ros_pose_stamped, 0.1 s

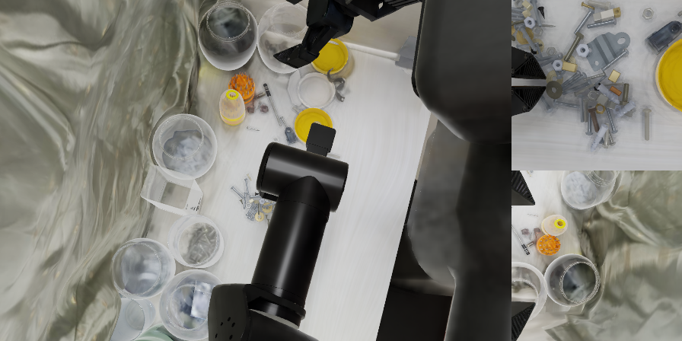R 267 -240 268, 56 5 -83, 14 -99 3, 103. L 143 9 15, 0 1 -100, -100 1 0, 8. Camera 183 169 1049, 6 -20 -98, -96 -29 0
right_pose: {position: {x: 0.2670, y: -0.2404, z: 0.2676}, orientation: {x: -0.954, y: -0.070, z: -0.293, w: 0.005}}
right_gripper: {position: 0.1030}
left_pose: {position: {x: 0.1427, y: 0.0089, z: 0.0154}, orientation: {x: -0.705, y: 0.709, z: 0.002, w: 0.003}}
left_gripper: {position: 0.0081}

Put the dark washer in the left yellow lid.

left_pose: {position: {x: 0.1381, y: 0.0097, z: 0.0153}, orientation: {x: -0.706, y: 0.708, z: 0.002, w: 0.003}}
left_gripper: {position: 0.0194}
